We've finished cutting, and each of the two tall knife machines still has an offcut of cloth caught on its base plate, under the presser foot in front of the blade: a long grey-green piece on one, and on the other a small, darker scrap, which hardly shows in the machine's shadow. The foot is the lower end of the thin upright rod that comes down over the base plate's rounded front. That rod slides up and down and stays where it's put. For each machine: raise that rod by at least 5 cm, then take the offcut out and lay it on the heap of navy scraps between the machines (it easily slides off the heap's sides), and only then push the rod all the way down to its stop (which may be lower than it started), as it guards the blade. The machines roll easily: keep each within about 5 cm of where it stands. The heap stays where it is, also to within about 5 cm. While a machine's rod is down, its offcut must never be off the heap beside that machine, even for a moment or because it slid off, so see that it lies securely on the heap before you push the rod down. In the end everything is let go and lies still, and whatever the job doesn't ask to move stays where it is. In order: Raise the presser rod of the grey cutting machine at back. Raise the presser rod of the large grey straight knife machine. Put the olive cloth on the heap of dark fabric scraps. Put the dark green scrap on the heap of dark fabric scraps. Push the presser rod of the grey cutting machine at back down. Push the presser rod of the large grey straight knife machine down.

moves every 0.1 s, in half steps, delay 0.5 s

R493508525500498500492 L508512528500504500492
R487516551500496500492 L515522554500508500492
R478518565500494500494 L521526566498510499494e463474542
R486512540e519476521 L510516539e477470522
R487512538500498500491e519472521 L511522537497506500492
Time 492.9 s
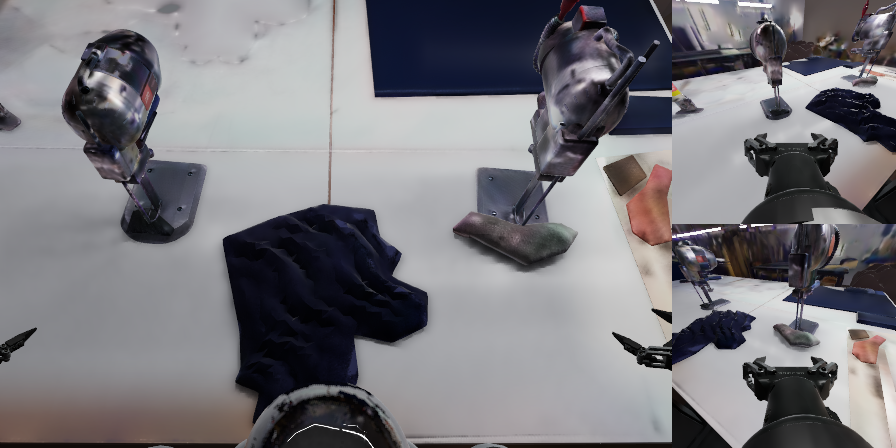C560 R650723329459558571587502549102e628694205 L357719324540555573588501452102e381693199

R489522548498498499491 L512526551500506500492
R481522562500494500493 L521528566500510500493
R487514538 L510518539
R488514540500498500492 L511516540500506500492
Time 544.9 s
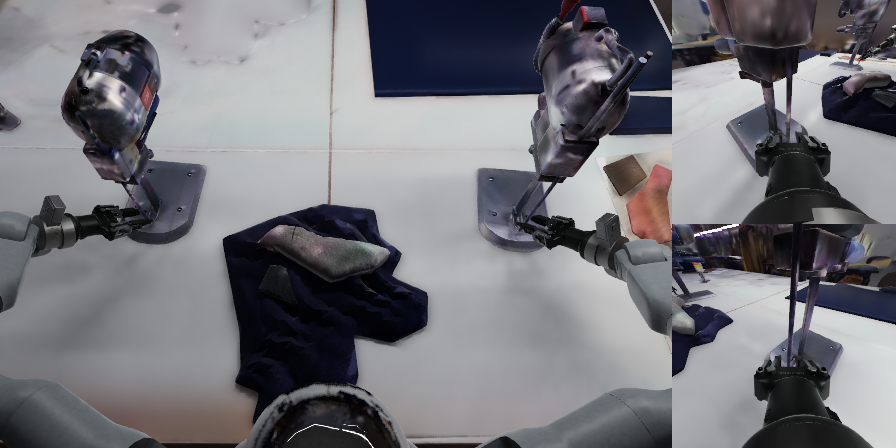C560 R625759405450557565579500561034e636660290 L388760402564557552565498424035e373668293

R520474472 L474474478
R541450443 L446448456
R560436430502504501515 L425438444500498500514
R555438429500502503515 L432442441500500500514
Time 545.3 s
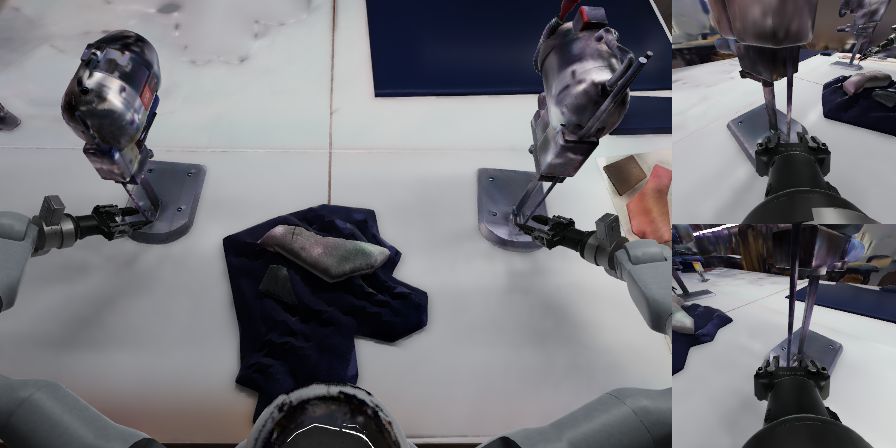C560 R625760406450557565579500561038e636660290 L387760402564557552565498424039e373668292

R550434432502502501527 L435440444500500500527
R552434434502502501519e526556374 L432440444500498500520
R528454463505502504512 L457464467500498500513
R508476496506502505500 L485488490
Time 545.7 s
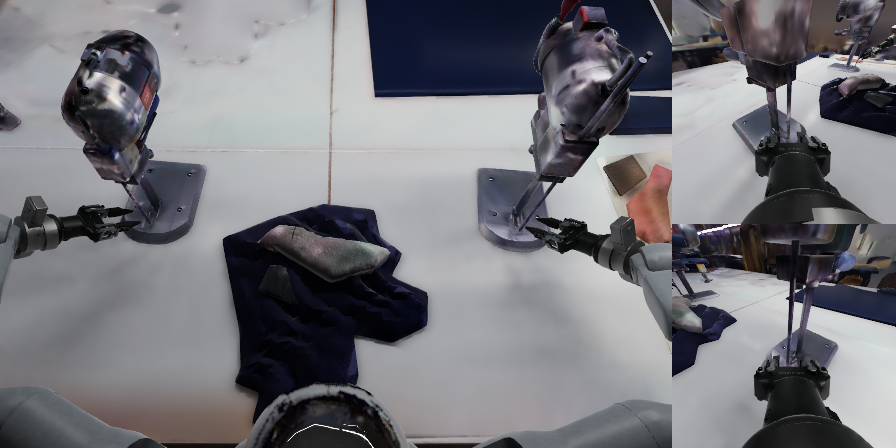C560 R630753398450557565579500561040e640658281 L381753396564557552564498424040e370665287

R496492505
hold
hold
hold
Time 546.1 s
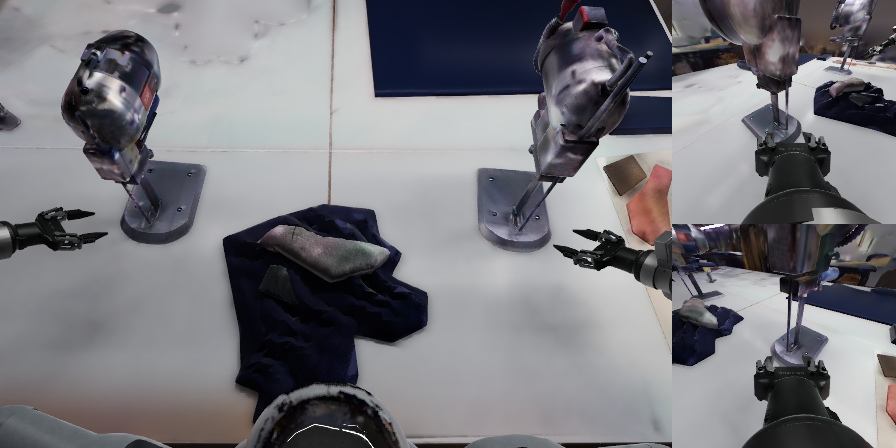C560 R641743384451558565579500561067e645662260 L368742386564557553565498424067e366663276

hold
hold
hold
hold
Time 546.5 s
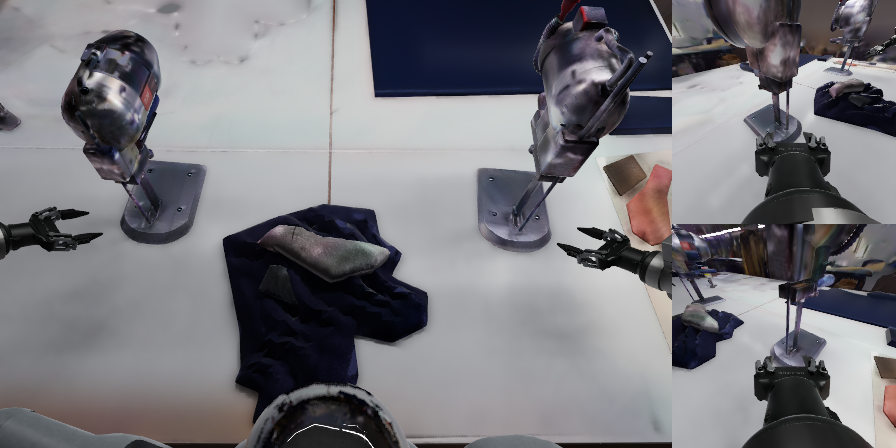C560 R641741384450556566580500561068e645664257 L367741385564556553565498424069e365663275

hold
hold
hold
hold
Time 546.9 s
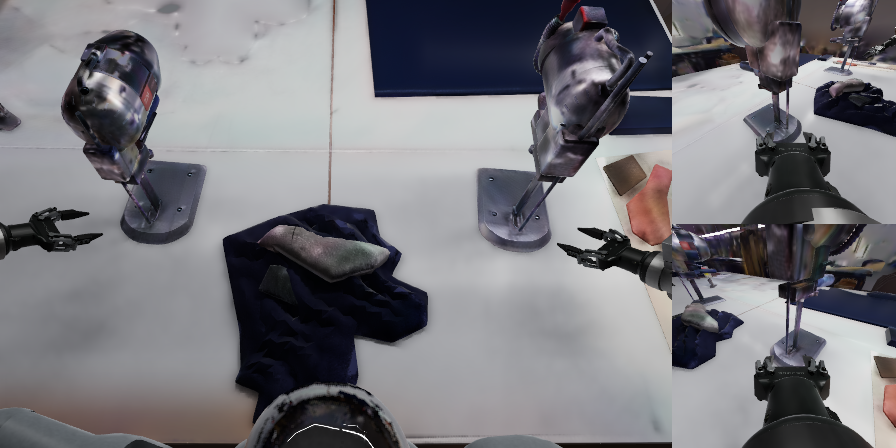C560 R641741384450556566580500561068e645664257 L367741385563557553565498424069e365663275

hold
hold
hold
hold
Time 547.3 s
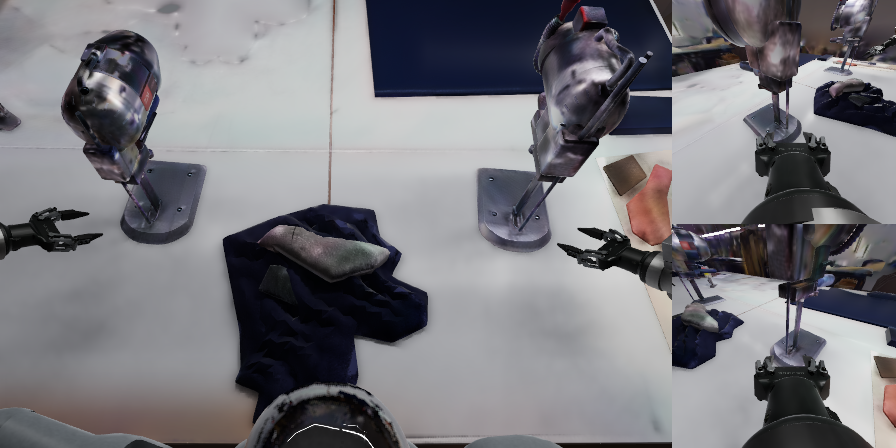C560 R641741384450556566580500561068e645664258 L367741385563557553565498424069e365663275

hold
hold
hold
hold
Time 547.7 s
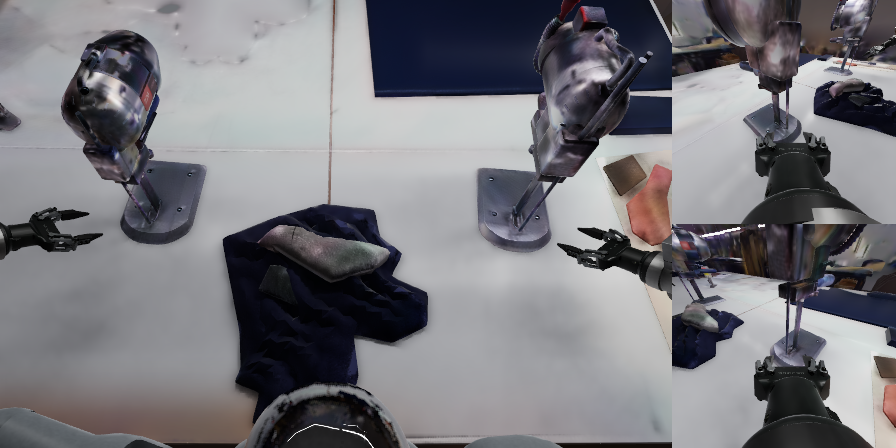C560 R641741384450556566580500561068e645664258 L367741385563557553565498424069e365663275

done
